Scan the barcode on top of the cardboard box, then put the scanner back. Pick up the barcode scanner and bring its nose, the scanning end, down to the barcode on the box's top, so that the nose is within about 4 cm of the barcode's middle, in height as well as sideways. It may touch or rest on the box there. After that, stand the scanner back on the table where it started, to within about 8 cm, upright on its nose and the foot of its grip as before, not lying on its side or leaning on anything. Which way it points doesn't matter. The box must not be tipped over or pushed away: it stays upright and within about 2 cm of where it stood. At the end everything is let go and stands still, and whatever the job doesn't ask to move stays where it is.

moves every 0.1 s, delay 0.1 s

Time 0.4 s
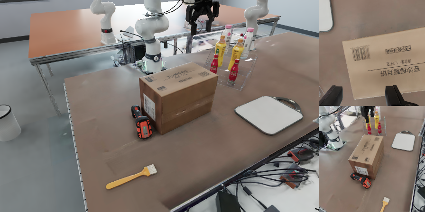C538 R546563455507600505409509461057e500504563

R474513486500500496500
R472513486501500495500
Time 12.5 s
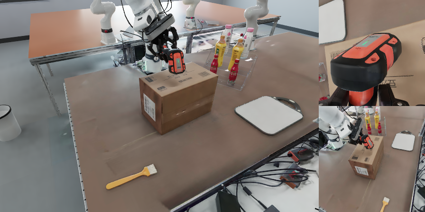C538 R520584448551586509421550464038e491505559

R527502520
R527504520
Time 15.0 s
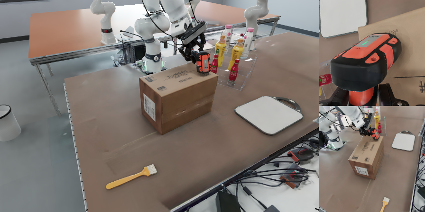C538 R554596471550586509421550464038e493500576

hold
R488497492
R477493484
R469490479
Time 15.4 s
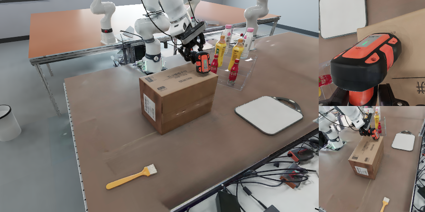C538 R550595468551586508421550464038e492501575

R471489481
R474489483
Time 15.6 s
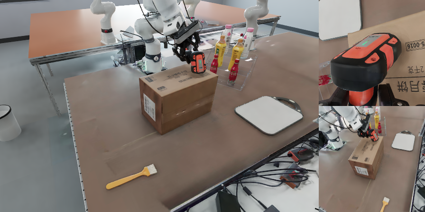C538 R543593463551586508421550464038e492501572

R473488483
R472488482
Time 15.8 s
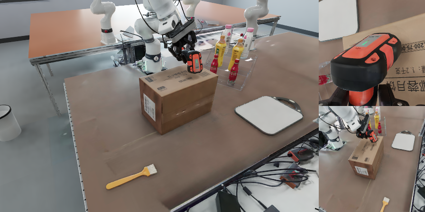C538 R538591460551586508421550464038e492501570

R473488482
R473488482
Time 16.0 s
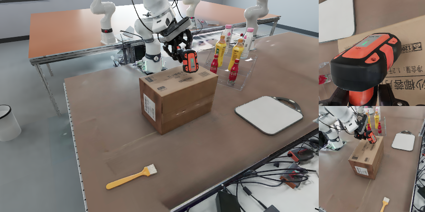C538 R532588456551586508421550464038e492502567

R473487482
R473486482
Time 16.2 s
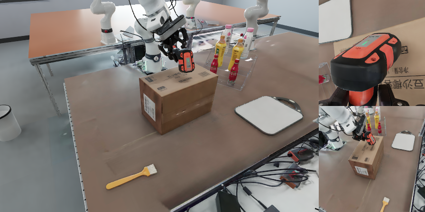C538 R526585452551586508421550464038e491503564

R473487482
R472488482
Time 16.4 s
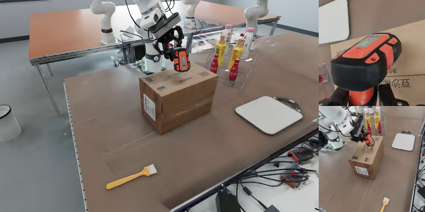C538 R521583448551586508421550464038e491504560

R472489482
R472490482
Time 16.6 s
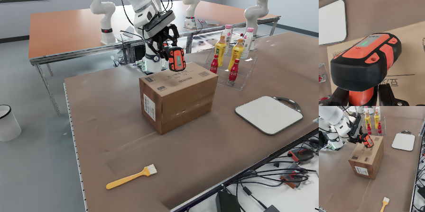C538 R515581444550586508421550464038e491506556

R473490481
R472491481
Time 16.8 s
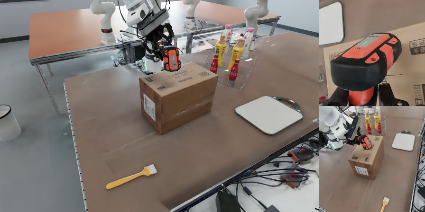C538 R509579440550586508421550464038e490508552

R472494481
R472496481
